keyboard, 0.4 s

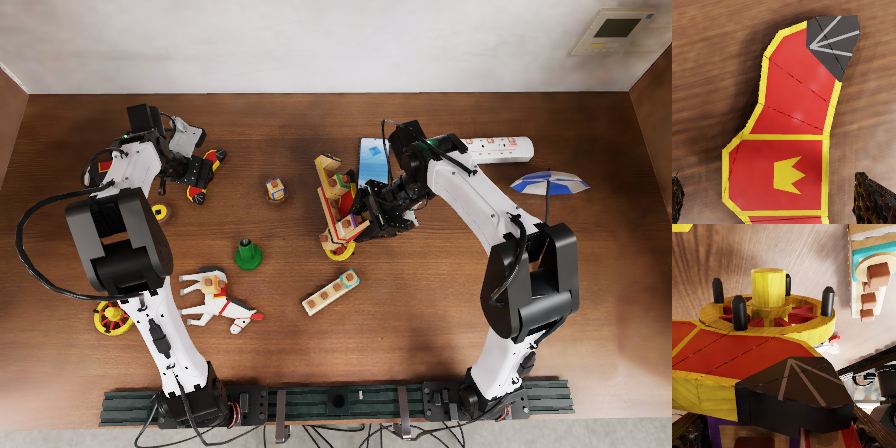R 50 728 305, -65 73 -22, 29 -4 -96, 47. L -324 832 488, 12 92 38, 96 -1 -28, 80. Camera 860, 1 92 39, 100 -1 0

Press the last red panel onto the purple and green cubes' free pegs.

R> x46 L> d1 f8 w3
